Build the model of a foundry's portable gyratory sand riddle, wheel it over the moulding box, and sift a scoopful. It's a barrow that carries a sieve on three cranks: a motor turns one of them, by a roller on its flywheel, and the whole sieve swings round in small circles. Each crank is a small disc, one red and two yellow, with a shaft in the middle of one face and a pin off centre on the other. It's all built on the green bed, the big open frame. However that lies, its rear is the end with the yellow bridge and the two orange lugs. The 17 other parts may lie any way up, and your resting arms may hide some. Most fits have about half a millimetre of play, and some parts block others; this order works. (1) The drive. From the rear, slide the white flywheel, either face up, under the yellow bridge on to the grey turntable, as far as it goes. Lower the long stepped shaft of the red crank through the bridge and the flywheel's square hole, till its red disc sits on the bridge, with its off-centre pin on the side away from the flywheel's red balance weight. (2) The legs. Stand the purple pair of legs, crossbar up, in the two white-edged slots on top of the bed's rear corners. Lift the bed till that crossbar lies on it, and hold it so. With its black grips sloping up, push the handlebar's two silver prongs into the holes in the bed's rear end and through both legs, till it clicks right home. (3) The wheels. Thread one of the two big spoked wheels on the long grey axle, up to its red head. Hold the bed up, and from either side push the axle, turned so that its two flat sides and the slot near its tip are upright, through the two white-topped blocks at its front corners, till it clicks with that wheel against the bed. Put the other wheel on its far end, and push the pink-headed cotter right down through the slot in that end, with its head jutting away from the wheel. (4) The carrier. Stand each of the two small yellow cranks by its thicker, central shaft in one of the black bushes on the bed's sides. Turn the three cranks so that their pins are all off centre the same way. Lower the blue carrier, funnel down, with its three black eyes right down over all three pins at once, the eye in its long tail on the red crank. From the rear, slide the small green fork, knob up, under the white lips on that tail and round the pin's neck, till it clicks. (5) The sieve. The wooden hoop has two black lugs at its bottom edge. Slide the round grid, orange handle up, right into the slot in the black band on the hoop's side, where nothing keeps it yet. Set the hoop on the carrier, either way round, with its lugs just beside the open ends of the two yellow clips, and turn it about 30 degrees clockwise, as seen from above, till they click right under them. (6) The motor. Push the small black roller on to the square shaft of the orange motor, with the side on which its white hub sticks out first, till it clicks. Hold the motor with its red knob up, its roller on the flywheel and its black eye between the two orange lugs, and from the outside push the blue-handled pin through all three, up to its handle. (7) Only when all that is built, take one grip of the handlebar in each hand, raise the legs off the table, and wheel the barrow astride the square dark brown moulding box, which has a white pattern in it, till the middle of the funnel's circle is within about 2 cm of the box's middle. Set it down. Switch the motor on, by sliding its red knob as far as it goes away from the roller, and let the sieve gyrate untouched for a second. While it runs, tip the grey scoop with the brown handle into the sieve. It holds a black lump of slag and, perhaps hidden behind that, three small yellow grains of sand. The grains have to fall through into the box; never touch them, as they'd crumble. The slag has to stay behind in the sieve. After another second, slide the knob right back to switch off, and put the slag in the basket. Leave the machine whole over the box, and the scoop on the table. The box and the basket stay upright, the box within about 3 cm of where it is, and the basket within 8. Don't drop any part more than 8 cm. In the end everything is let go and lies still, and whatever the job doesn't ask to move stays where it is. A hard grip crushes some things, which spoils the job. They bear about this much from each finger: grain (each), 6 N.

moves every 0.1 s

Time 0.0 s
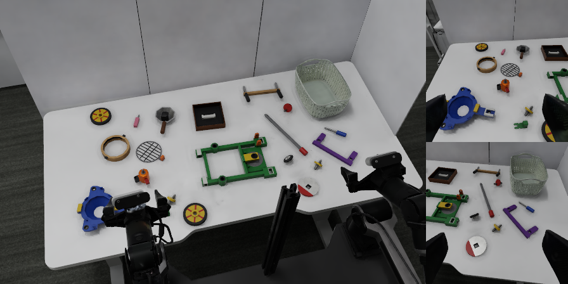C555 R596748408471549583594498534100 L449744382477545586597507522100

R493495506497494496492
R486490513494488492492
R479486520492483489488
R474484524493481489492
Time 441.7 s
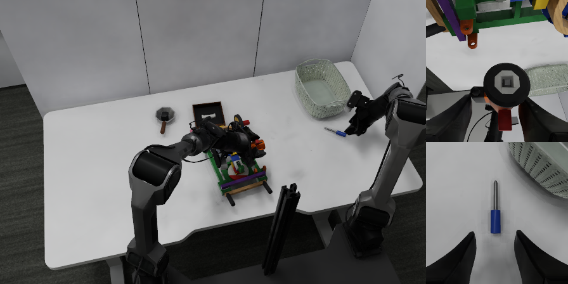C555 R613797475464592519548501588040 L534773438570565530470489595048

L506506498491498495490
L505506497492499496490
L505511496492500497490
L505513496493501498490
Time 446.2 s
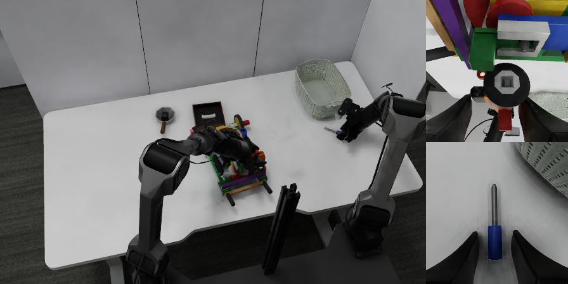C555 R609808477465592520550500587025 L535785437569569521467505594048

R501499500500500500467
R500499500500500500483
R500499500500500500488
R500499500500500500488
R500499500500500500488
R500491500
R500482500
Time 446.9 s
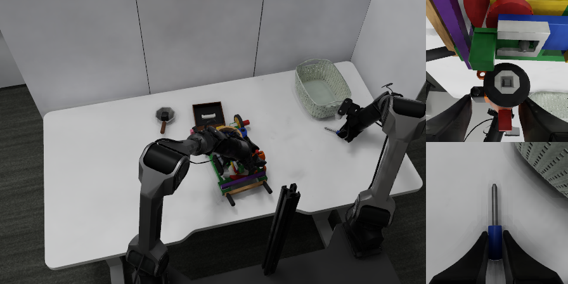C555 R609808477465591520550500587013 L535785437569569521467505594048

R500475500
R500470501
R501477501
R501486501
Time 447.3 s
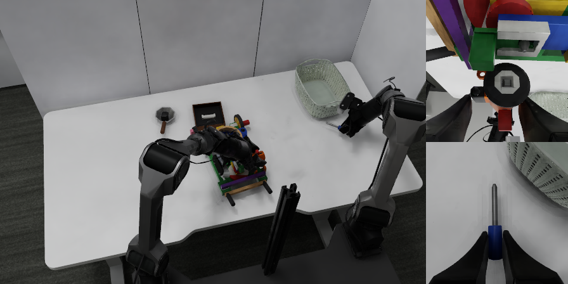C555 R609801477465591520550500586013 L535785437569569521467505594048

R501493500
R501494500
R500495501
R500495501
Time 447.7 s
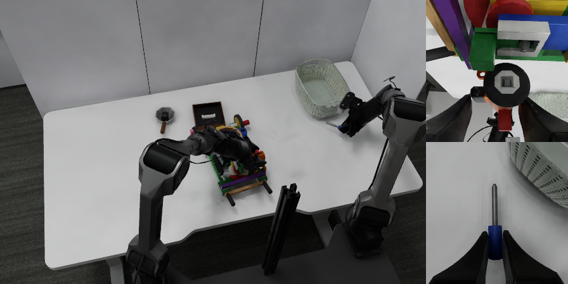C555 R609801477465592520550501587013 L535785437569569521467505594048

R501495501
R501497501
hold
hold
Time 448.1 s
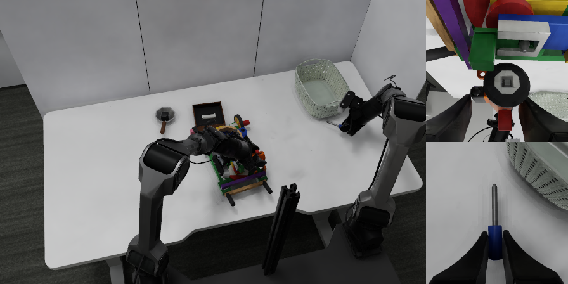C555 R609800477465592520549500587013 L535785437569569521467505594048

hold
R493499494502496493490 L500499501
R485499489504492486490
R480500485507489481490
R479502484509488480490
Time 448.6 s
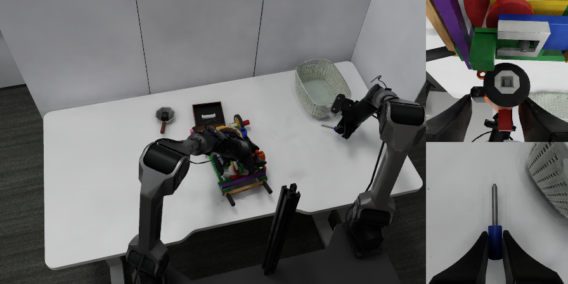C555 R604798473476595521540490591013 L535785437569569520467505594048

R480502484511487482490
R480501484512486483490
R479500485513485485490
R478500485514485487490
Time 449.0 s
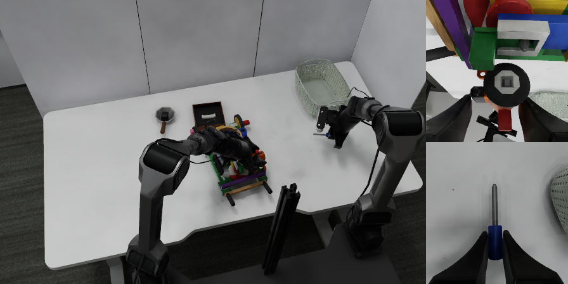C555 R596798467489595529520473594013 L535785437569569520467505594048

R477499485516484490490
R476499485516483492490
R475499485517482495490
R473498485517481497490
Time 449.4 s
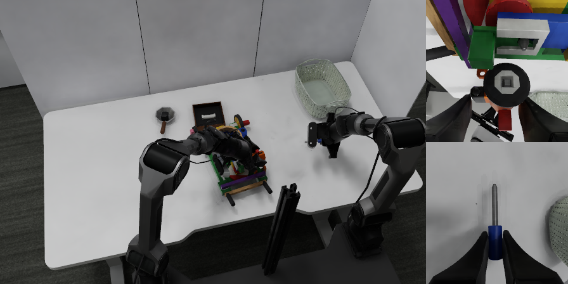C555 R589797462491591541500459591013 L535785437569569520467505594048

R471497484517481500490
R469497483516480503490
R467496481515480506490
R465496480513480509490
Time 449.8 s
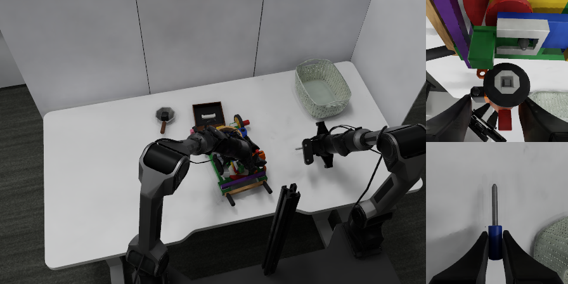C555 R579796455478582553479443579013 L535785437569569520467505594048

R461496478510480513490
R460495476508480515490
R471496482505486512490
R474496483503488512490
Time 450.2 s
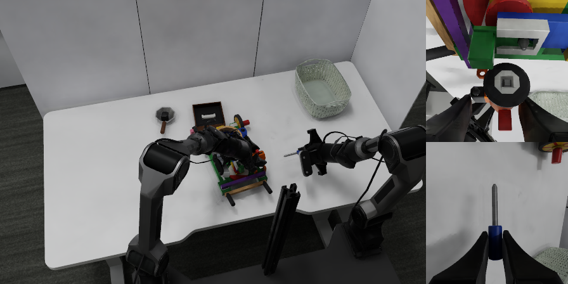C555 R569795449459573554472433569013 L535785437569569520467505594048

R475497484501489512490
R476498483500489512490
R481501485499491509490
R485503486497493508490
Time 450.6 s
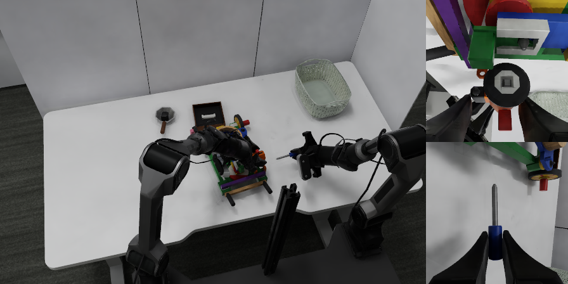C555 R562793446446567550472429565013 L535785437569569520467505594048

R488503487496494508490
R489503488496495508490
R489503488496495507490
R490503488496496507490
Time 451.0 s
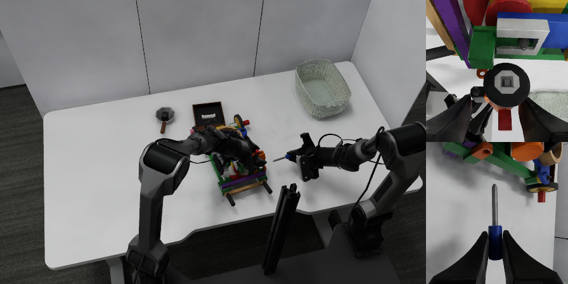C555 R559793444439565546473429564013 L535785437569569520467505594048

R490503489495496507490
R490503489495496507490
R492503490496497506490
R495503492497498504490
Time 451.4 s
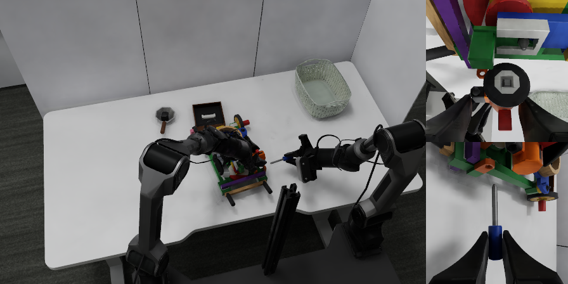C555 R557793442435563542473429565013 L535785437569569520467505594048

R497503494498499503490
R498503494498499503490
R498503494497499502490
R498504494497499502490
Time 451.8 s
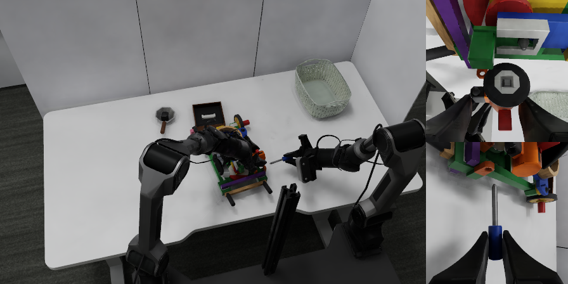C555 R557793442434562542474429565013 L535785437569569520467505594048

R499503495
R499502497
hold
hold
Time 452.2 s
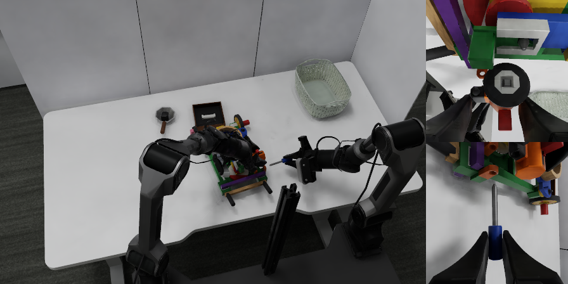C555 R556794441433562540474430566013 L535785437569569520467505594048

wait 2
L501503499501499501490
L501506498502499501490
L501509498503498502490
L501512497503497502490
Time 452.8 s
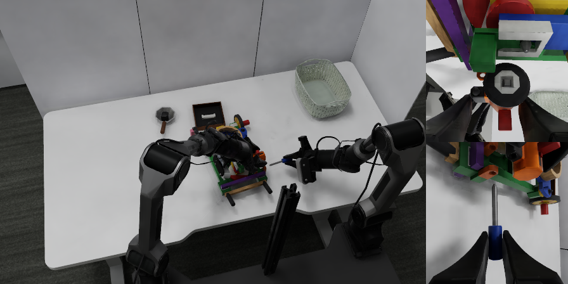C555 R556794441433562540474430566013 L536786437568569522466503594048

L501511498502497502490
L500510498502498501490
L499509499
L499509498
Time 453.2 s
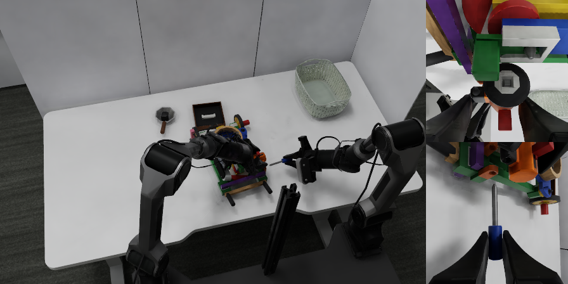C555 R556794441433562540474430566013 L536787437568569525465501594048

L498509498
L497510498
L498510498
L499509498
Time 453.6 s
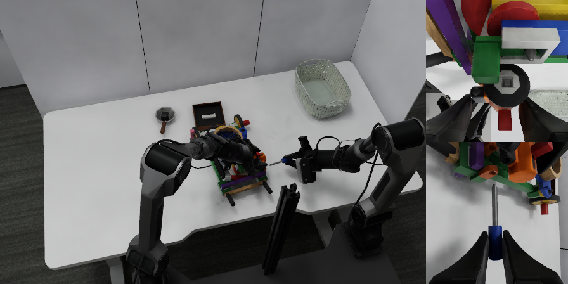C555 R556794441433562540474430566013 L536787437569568525465500594048

L500509499
L501509499
L500510499
L500512499
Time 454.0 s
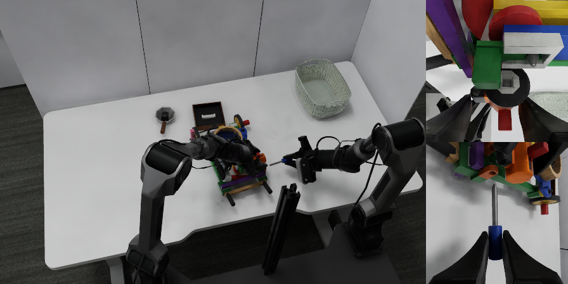C555 R556794441433562540474430566013 L536788436568569525465501594048

L499513499
L498514499
L498512499
L497511499
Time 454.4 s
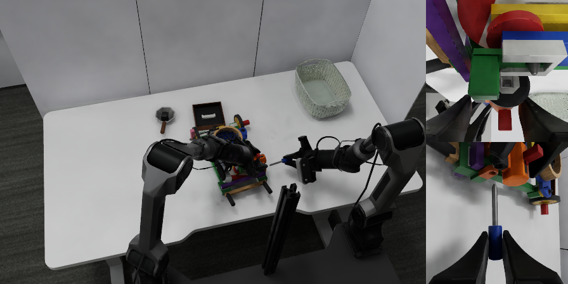C555 R556794441433562540474430566013 L536790437569568525465500594048

L497510500
L497510500
L497511500498499502490
L497512500498499502490
L497511500
L497511500
L497511500
L497511500
L497511499
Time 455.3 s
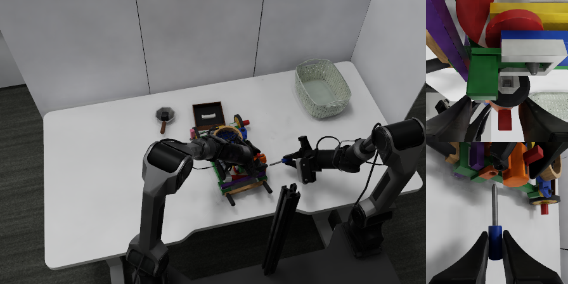C555 R556794441433562540474430566013 L537790437569568525466500594048

L497510499
L497509499
L497509500
L496505500
L497500499
L497496499
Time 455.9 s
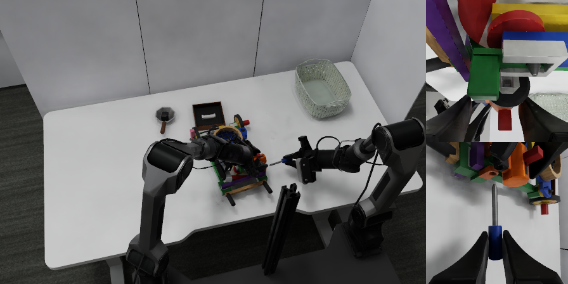C555 R556794441433562540474430566013 L537790437569568525465502593048

L497492500
L497492500
L498493500
L499493501
